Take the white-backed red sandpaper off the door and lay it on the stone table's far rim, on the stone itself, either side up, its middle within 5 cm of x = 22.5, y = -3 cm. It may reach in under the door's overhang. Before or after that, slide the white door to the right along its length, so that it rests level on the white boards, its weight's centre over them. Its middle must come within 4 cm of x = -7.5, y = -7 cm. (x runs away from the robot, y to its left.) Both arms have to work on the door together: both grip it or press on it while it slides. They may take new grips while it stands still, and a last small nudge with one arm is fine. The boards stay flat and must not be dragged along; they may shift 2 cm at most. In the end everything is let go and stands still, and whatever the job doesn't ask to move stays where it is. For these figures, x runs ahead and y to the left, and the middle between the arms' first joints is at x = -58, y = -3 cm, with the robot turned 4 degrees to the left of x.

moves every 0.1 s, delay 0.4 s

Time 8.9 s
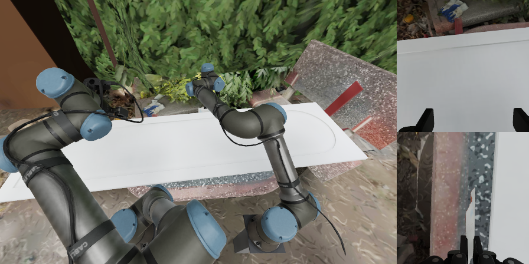C549 R512699479500600500511500401009 L408622375498586551600501502087

R498524523
R498527520
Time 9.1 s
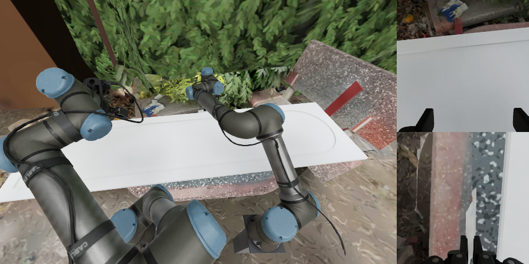C549 R511706481500600500511500401009 L408622375498586551600501502087

R499529513
R499529509
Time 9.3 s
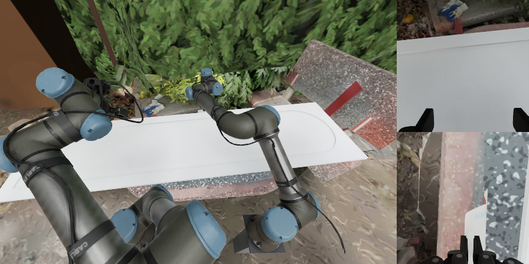C549 R511709486500600500511500401009 L408622375498586551600501502087

R500524504
R500520503
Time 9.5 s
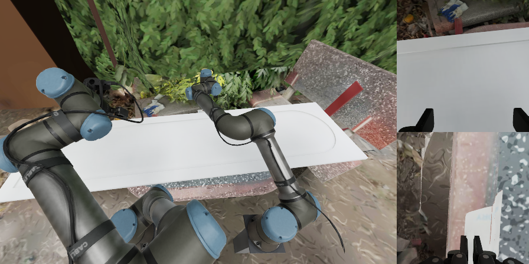C549 R510714490500600500511500401009 L408622375498586551600501502087

R500511501
R500507500
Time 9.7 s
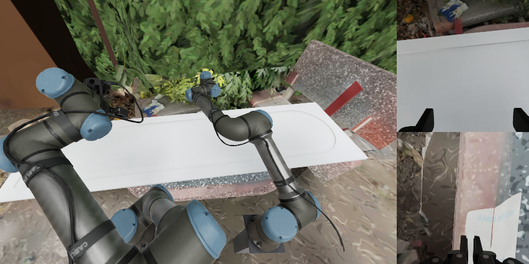C549 R510719493500600499511499401009 L408622375498586551600501502087

R500502499500500500528
R500501500500500500528
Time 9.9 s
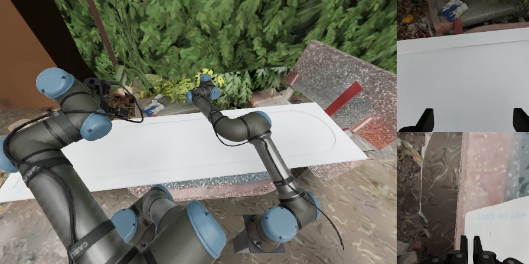C549 R510723493500600500511500401009 L408622375498586551600501502087

R500500500500500500528
R499498500500500500517
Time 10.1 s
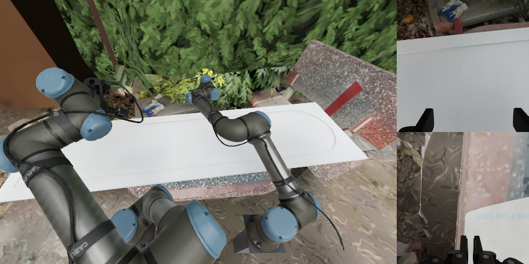C549 R510725494500600500511500401009 L408622375498586551600501502087

hold
hold
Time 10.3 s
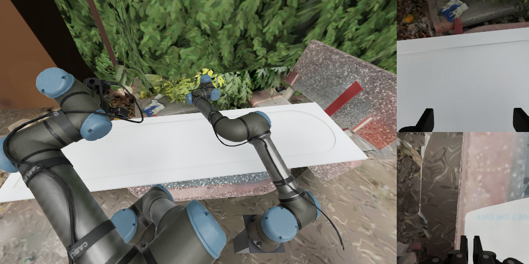C549 R510726493500600499511499401014 L408622375498586551600501502087

hold
hold
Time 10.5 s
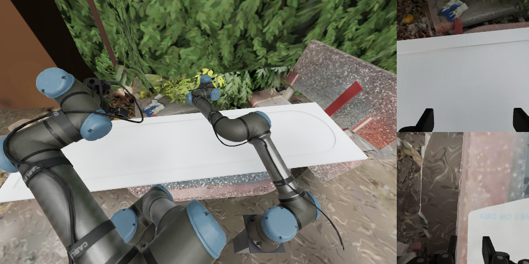C549 R510725494500600500511500401035 L408622375498586551600501502087

hold
hold
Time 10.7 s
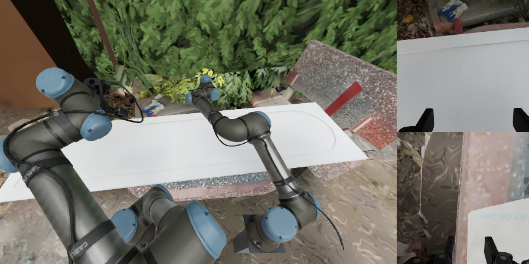C549 R510725493500600500511500401037 L408622375498586551600501502087

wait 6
R500493500 L496501500
R500486500 L492502499
R500466500 L482506498498500500500
R500450500 L474509497
R501435492 L461512496496499499495
R502431484 L454513496496499499495
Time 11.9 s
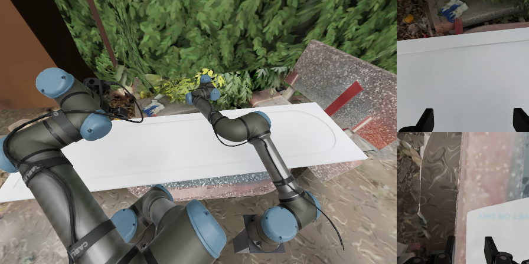C549 R510725493500600499511499401037 L408622375498586551600501502087

R512436475 L448516495495499499492
R520446473 L446517495495499500500
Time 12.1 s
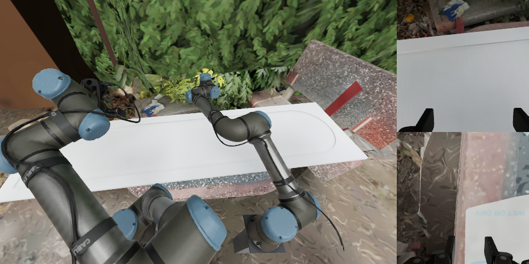C549 R510719493500600499511499401037 L404624375498586550600501502087

R536457468 L445517494495499500494
R546461466 L444517494495499500500
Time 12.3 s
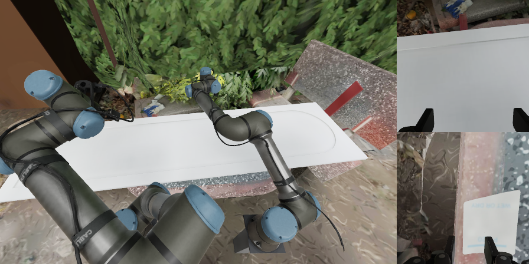C549 R510707491500600499511499401037 L397626374498587548600501502085

R556467462 L444516494496499499494
R557469461 L444516495496499499500
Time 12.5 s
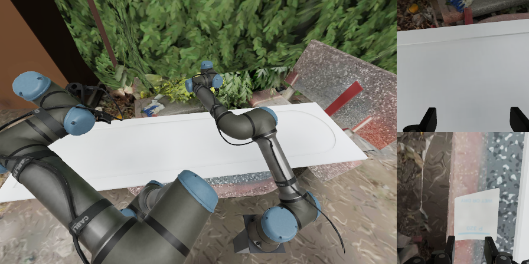C549 R512696487500600499511499401037 L388629373498589546600501503081

R561475459505500500500 L444516495495499500494
R564480459508501500500 L444516494495499500500
